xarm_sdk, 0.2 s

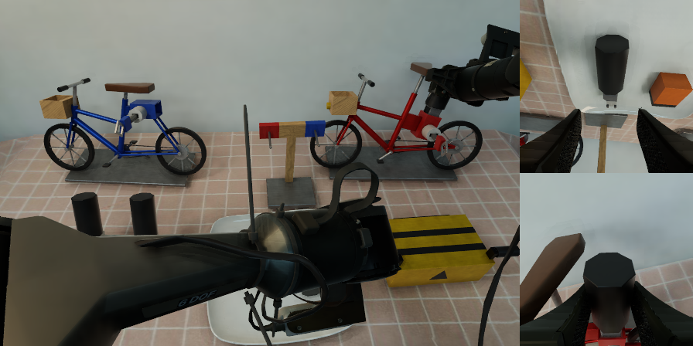R 587 -337 182, 79 5 -61, -12 -96 -24, 36. L 280 -54 104, 50 1 -87, -13 99 -6, 51. Camera 15 16 541, 70 1 -72, 0 -100 -2
right.set_servo_cartesian([586.7, -337.1, 182.0, -158.5, -49.3, -24.0])
right.set_gripper_position(306)
left.set_servo_cartesian([279.6, -54.4, 104.4, -176.0, 29.5, -170.8])
left.set_gripper_position(433)

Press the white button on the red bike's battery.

right.set_servo_cartesian([589.5, -341.8, 193.8, -158.2, -49.7, -24.6])
right.set_gripper_position(0)
left.set_servo_cartesian([279.4, -54.5, 104.3, -176.0, 29.4, -170.7])
left.set_gripper_position(440)
